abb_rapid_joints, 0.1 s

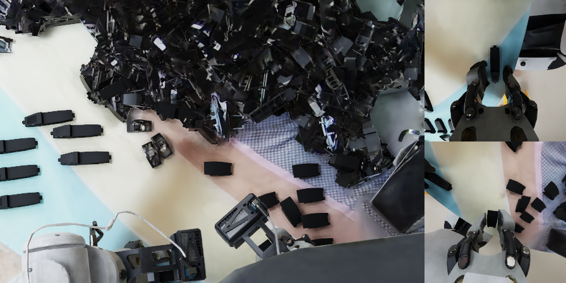R joints -58 -49 16 -134 -68 47 81, 236 -48 44, 35 24 -91, 56 -83 -1, 24. L joints 74 -39 -44 -124 54 -37 -60, 227 119 17, 0 -42 -91, -100 0 0, 31. Camera 173 47 990, 25 -4 -97, -15 -99 0
T_ROB_R: MoveAbsJ [-57.6,-49.4,16.3,-134.2,-67.6,47.2,81.1], vmax, fine, tool0;
T_ROB_R: g_MoveTo 24.0;
T_ROB_L: MoveAbsJ [74.4,-39.1,-44.4,-123.9,53.8,-36.9,-60.2], vmax, fine, tool0;
T_ROB_L: g_MoveTo 31.0;

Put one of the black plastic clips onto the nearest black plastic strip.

T_ROB_R: g_MoveTo 0.0;
T_ROB_L: MoveAbsJ [74.4,-38.7,-44.7,-125.0,53.0,-36.4,-61.0], vmax, fine, tool0;
T_ROB_L: g_MoveTo 32.1;
